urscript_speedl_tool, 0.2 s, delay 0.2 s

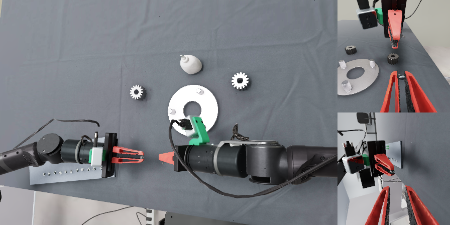R -230 578 -47, -93 36 2, 36 93 -1, 20. L -312 600 -48, 98 18 -7, -7 -1 -100, 8. Camera 703, -36 93 9, 93 36 0

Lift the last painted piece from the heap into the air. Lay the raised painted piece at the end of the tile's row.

speedl(in_tool([0.007, 0.004, -0.023, 0.00, 0.00, 0.00]), a=5) # right
rq_move(202) # right
speedl(in_tool([-0.119, 0.089, -0.259, -0.22, -0.76, -0.06]), a=5) # left
rq_move(255) # left
